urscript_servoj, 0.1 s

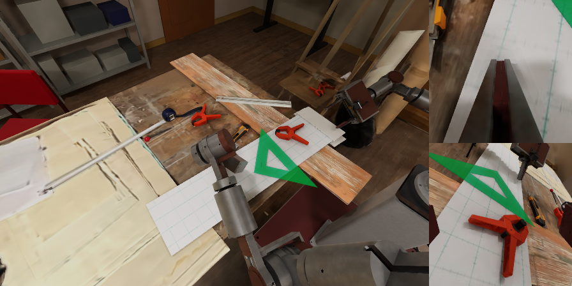R joints 100 -64 -102 -94 95 69 -111, 353 -155 141, 20 93 -31, 82 1 57, 84. L joints -106 -83 108 -94 -46 86 57, 517 236 42, 11 -63 -76, -98 -17 0, 0. Camera 222 595 725, 46 -39 -79, -64 -76 0
servoj([1.7398, -1.1112, -1.7856, -1.6322, 1.6664, 1.2034, -1.9444]) # right
rq_move(0) # right
servoj([-1.8452, -1.4450, 1.8794, -1.6491, -0.8074, 1.4956, 0.9946]) # left
rq_move(255) # left

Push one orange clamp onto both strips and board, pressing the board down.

servoj([1.8930, -1.1437, -1.9382, -1.6521, 1.5194, 1.2537, -2.1027]) # right
